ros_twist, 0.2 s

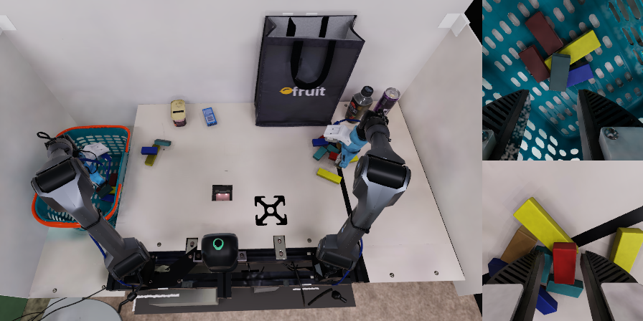R 356 -392 31, 10 7 -99, -88 47 -5, 44. L 311 499 -33, 1 0 -100, -61 -79 -1, 44. Camera -158 -3 931, 49 -3 -87, -3 -100 2

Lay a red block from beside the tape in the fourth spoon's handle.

right_twist: {linear: {x: 0.000, y: 0.000, z: 0.000}, angular: {x: 0.00, y: 0.00, z: 0.00}}
right_gripper: {position: 0.039}
left_twist: {linear: {x: -0.004, y: 0.006, z: -0.132}, angular: {x: -0.03, y: 0.00, z: -0.13}}
left_gripper: {position: 0.044}
